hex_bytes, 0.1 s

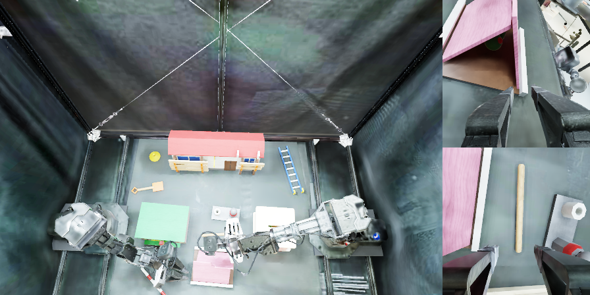R 54 1162 178, -18 95 25, -9 -27 96, 38. L -111 1194 47, 89 37 -28, -6 -51 -86, 20. Camera 1238, 2 90 43, 100 -2 0

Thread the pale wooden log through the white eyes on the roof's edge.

8528318518B2788807683800800800800800800AED
